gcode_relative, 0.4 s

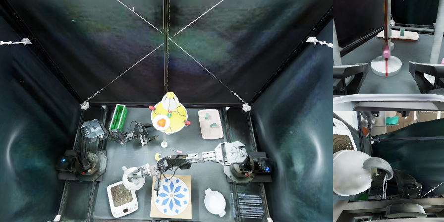R -89 175 242, -36 93 -8, -3 8 100, 14. L 216 67 70, 33 -93 -16, -94 -33 0, 66. Camera -204 -2 1250, 43 0 -90, 1 -100 1

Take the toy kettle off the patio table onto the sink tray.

T1 G91 G1 X-29.5 Y28.8 Z-22.3 A-0.1 B0.1 C-0.7 S0.0
T2 G91 G1 X0.1 Y0.1 Z0.0 A0.0 B0.0 C0.0 S67.0
